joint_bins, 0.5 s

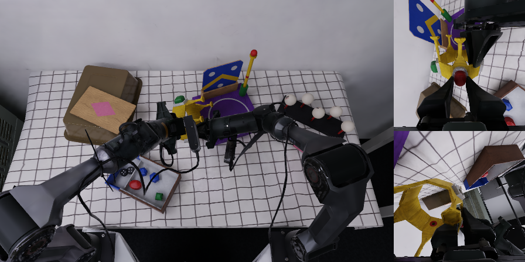R joints 19 109 -60 83 57 73, 315 2 139, 4 89 -45, -92 20 32, 5. L joints -41 88 -62 14 32 31, 325 51 174, 52 -26 -81, -85 -20 -48, 25. Camera 0 3 850, 41 -2 -91, -1 -100 1

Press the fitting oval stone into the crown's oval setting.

127 129 128 128 128 127 0 127 128 128 130 128 126 96
